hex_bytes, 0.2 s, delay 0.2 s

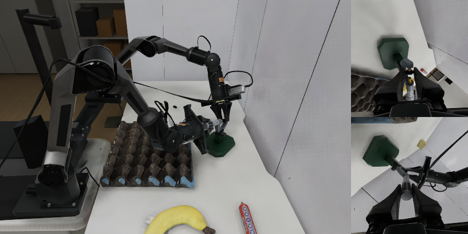R 111 451 619, 64 30 71, -35 -70 62, 24. L 186 482 705, 19 82 -54, 75 -48 -47, 21. Camera 598, 0 56 83, 100 0 0

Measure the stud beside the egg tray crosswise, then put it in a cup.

7F67FB80780680884F943800800800800800800E58
